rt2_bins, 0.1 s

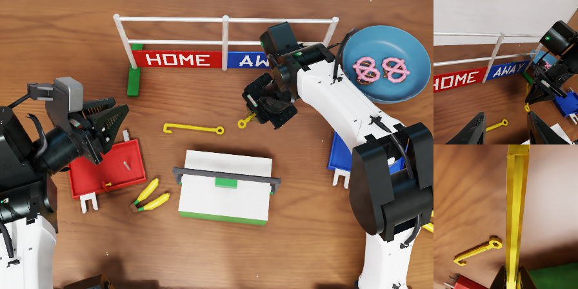R 385 -35 75, 1 38 -93, -75 -61 -26, 8. L 314 205 269, 72 -65 -25, -55 -75 38, 31. Camera 28 32 901, 33 1 -94, 1 -100 -1

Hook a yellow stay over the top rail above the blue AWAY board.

0 128 131 133 136 120 135 255 133 121 128 123 139 119 171
